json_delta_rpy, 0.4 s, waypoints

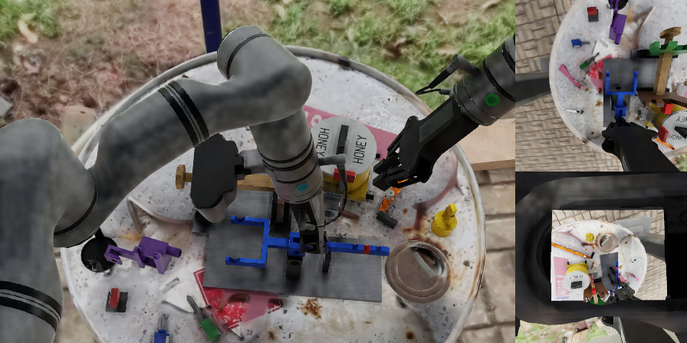R 394 -105 204, -12 51 -85, -97 12 21, 15. L 353 -38 92, -9 -26 -96, 100 -5 -8, 8. Camera 12 29 846, 51 2 -86, 4 -100 0

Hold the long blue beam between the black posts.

{"right": {"position": {"x": -0.1, "y": 0.2, "z": 0.1}, "rotation": {"roll": 0.0, "pitch": 0.0, "yaw": -0.1}, "grip": 0.23}, "left": {"position": {"x": -0.6, "y": 1.4, "z": -4.7}, "rotation": {"roll": -0.1, "pitch": -4.2, "yaw": 0.2}, "grip": 0.00}}
